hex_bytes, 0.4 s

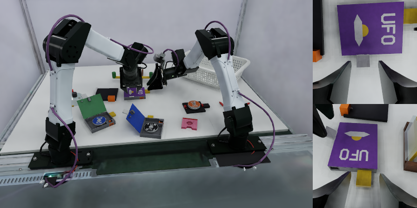R -34 565 1002, -97 21 -11, -11 -1 99, 45. L -113 547 925, -7 76 65, 99 0 11, 45. Camera 607, 0 56 83, 100 0 0

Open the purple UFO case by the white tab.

77E7FE8158087FF8077E579B7F08608008067ED80B
